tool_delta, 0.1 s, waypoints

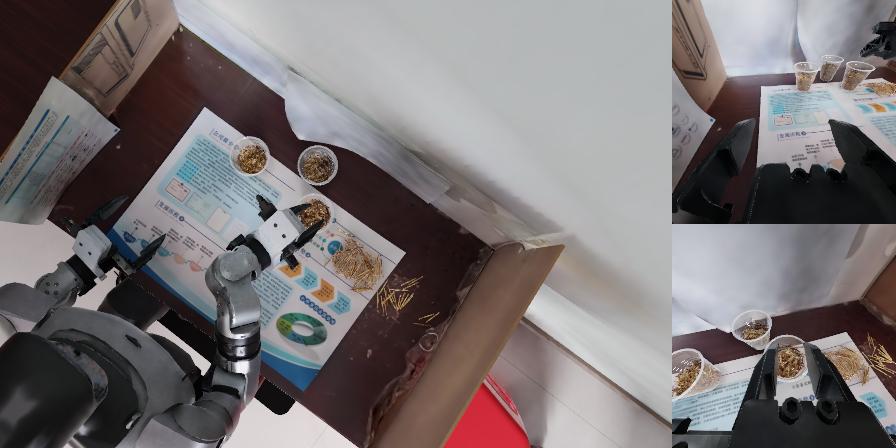R -50 1092 96, 67 51 54, 63 -1 -78, 27. L -324 1111 93, 68 30 66, 70 1 -72, 81. Camera 1187, -1 100 8, 100 1 0

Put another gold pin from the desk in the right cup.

R487499504501499499499 L500500500
